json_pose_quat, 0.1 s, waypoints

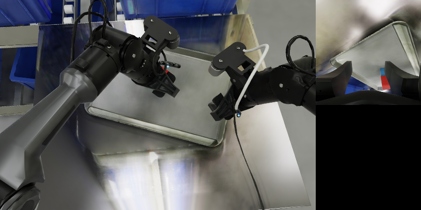R 354 -157 94, 32 22 -92, -56 83 0, 67. L 414 4 103, 27 -29 -92, 71 71 -1, 67. Camera 99 24 653, 41 -4 -91, -9 -100 0
{"right": {"position": [0.354, -0.157, 0.094], "rotation": [0.190, -0.287, 0.937, 0.058], "gripper": 0.067}, "left": {"position": [0.414, 0.004, 0.103], "rotation": [0.182, 0.375, 0.905, -0.083], "gripper": 0.067}}

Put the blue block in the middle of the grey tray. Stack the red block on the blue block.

{"right": {"position": [0.353, -0.157, 0.093], "rotation": [0.188, -0.286, 0.938, 0.058], "gripper": 0.068}, "left": {"position": [0.389, 0.034, 0.135], "rotation": [0.183, 0.379, 0.904, -0.078], "gripper": 0.068}}
